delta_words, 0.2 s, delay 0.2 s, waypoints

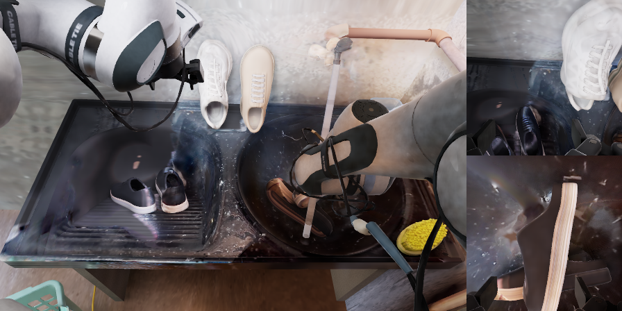R 266 727 480, 2 97 22, 59 17 -79, 89. L -135 475 569, -3 90 43, 100 1 4, 89. Camera 707, 2 79 61, 100 -2 0

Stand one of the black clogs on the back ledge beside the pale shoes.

R right 5 down 8 near 2 tipnear 1 close 1 L near 1 tipaway 0 open 1
